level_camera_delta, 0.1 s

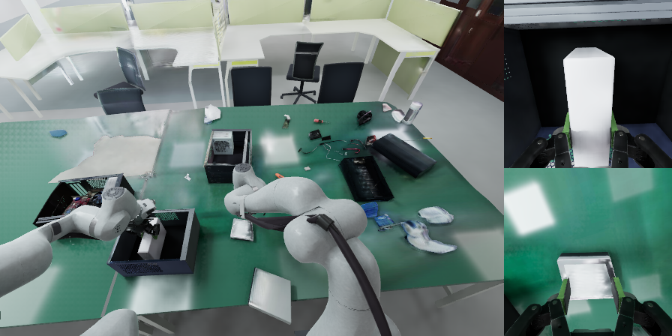R -61 995 611, -2 100 -3, 98 2 -19, 60. L -493 951 473, 1 100 3, 100 -1 4, 46. Camera 1095, -2 73 69, 100 2 0

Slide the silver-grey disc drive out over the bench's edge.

R493527531502502497499 L502500499500500499460
